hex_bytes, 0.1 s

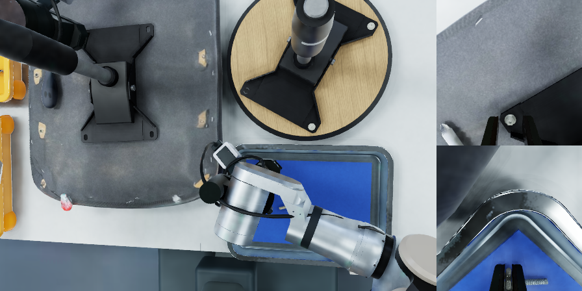R -66 846 -121, 0 100 0, 72 0 69, 4. L -455 785 202, 14 98 16, 87 -4 -49, 24. Camera 866, -18 98 -6, 98 18 0

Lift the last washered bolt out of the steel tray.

8028016E1800800800FFF800800800800800800910
